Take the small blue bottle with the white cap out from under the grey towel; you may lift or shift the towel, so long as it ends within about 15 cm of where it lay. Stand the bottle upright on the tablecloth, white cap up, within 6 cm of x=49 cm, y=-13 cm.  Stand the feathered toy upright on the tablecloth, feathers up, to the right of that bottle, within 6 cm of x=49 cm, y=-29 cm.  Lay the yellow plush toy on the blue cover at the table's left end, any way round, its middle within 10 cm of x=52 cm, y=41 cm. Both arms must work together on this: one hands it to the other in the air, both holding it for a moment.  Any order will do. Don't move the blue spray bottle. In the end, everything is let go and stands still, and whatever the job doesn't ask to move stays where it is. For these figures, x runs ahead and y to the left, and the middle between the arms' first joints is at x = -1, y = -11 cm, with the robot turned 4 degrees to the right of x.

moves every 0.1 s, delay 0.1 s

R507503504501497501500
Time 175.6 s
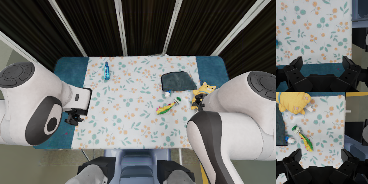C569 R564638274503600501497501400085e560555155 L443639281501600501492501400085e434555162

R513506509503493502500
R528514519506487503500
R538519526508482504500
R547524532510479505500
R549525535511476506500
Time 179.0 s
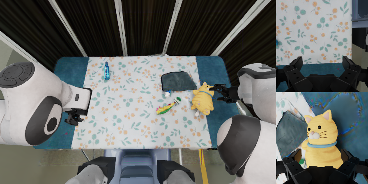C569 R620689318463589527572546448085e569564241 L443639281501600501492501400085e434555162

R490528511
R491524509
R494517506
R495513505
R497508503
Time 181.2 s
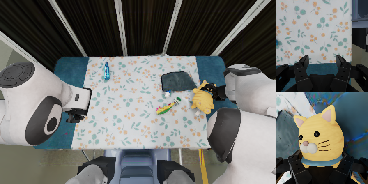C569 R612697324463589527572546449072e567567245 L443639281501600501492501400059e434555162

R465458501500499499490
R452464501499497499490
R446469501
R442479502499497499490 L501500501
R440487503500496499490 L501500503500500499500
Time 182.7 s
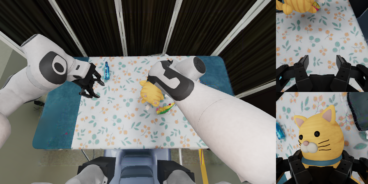C569 R521674329460590519582545465072e550553222 L455652311545588485474497403059e433549211

R441500507499497499490 L517515542495506481500
R446500506500497499490 L517514542495507481500
R464501505500498500490 L515513539495507483500
R476501503 L514511536495506485500
R492501502 L511507526497504489500
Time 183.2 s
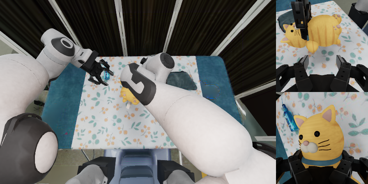C569 R493674331459590517584544469071e541557226 L464660331568568472462499407059e437560243

R498500501 L506504517498502493500
L503500507500501497500
L501498502
hold
hold
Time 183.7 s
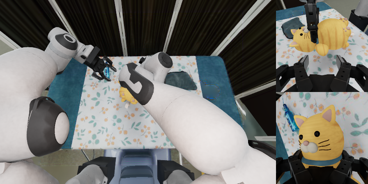C569 R492674332459590517584544469071e541557226 L466662337572561468459500409059e437568253

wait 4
L503503499
L506505498
L512510497501499501500
L516513496
L519515493502499501500
L519515492
L515513494
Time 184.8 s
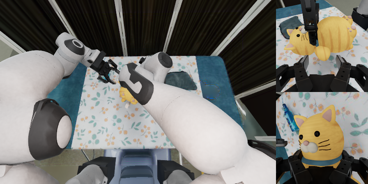C569 R492674332459590516584544469071e541557226 L473668335572562469460501408059e439567252

L513510495
L507507498
L505505499
L502502500
hold
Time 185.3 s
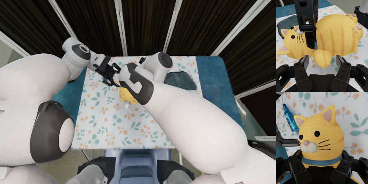C569 R492674332459590516584544469071e541557226 L478672332572563469460501408059e440567252

hold
hold
L501500501500500500460
L501500500500500500460
L500500500500500500460
L500500500500500500460
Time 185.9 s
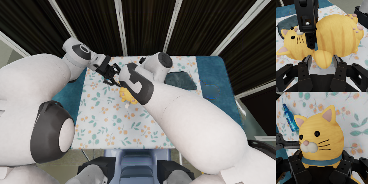C569 R492674331459590516584544469071e541557226 L478672333572563470460501408043e441567252

L500500500500500500461
L500500500500500500463
L500500500500500500464
L500500500500500500465
L500500500500500500465
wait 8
R500500500500499500514
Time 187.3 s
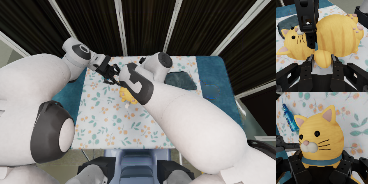C569 R492674332459590516584544469071e541557226 L478672333572563470460501408034e441567252

R500499500500499500514
R500499500500499500514
R499499500500500500508
R502495499
R505491498
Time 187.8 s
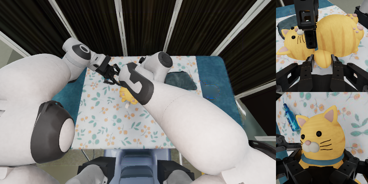C569 R492673332459590517584544470085e541557225 L478672333572562470460501408034e441567252

R514478496
R520470494
R533469492 L493500498
R541475491499500498500 L485500497500498500490
R548490491500501494500 L466500493500494500490
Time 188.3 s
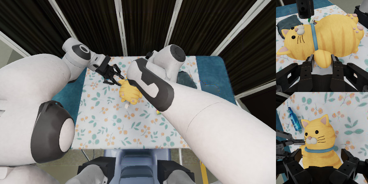C569 R502661330459590517584544470085e549552218 L476672332572563470460501408034e440567251

R546501491501502492500 L454498490500492500490
R542518488502503487500 L442498487501491499490
R539526487503503484500 L439499487501491499490
R535529485503503483500 L438501486500490499490
R536528486503504483500 L439500486500491499490
